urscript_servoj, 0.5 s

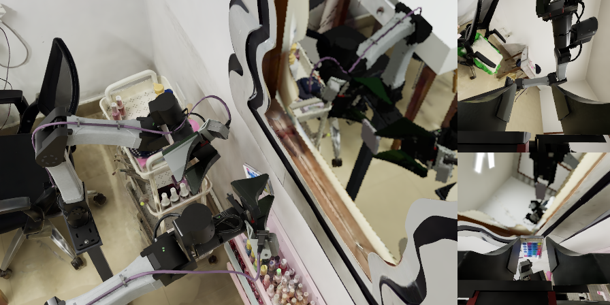R joints 6 70 78 -2 2 68, 407 -162 572, 99 6 9, 11 -37 -92, 53. L joints -12 89 68 37 81 -80, 286 -8 465, -7 -100 4, -42 6 90, 75. Camera 91 -630 1475, 26 53 -81, 90 -44 0
servoj([0.1007, 1.2286, 1.3561, -0.0414, 0.0389, 1.1815]) # right
rq_move(101) # right
servoj([-0.2119, 1.5547, 1.1787, 0.6441, 1.4224, -1.3963]) # left
rq_move(35) # left

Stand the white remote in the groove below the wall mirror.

servoj([0.1310, 1.5925, 1.9752, -0.4708, 0.3938, 1.1010]) # right
rq_move(144) # right
servoj([-0.2104, 1.5568, 1.1723, 0.6429, 1.4132, -1.3986]) # left
rq_move(33) # left
